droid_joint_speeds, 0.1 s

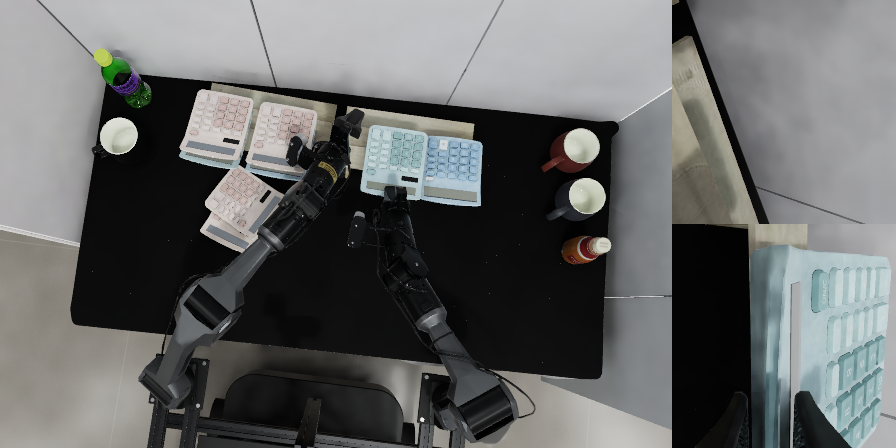R joints 31 91 -68 -43 29 -28, 417 -128 178, 76 13 -63, 64 -6 76, 15. L joints -38 127 -118 24 28 -117, 542 -39 172, 78 -35 -52, 48 -21 85, 99. Camera 192 -39 1394, 13 1 -99, 7 -100 0

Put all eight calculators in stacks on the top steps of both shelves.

[0.05, 0.11, -0.10, 0.02, 0.10, 0.00, 1.00, 0.01, -0.02, 0.06, -0.02, -0.08, 0.05, 0.00]
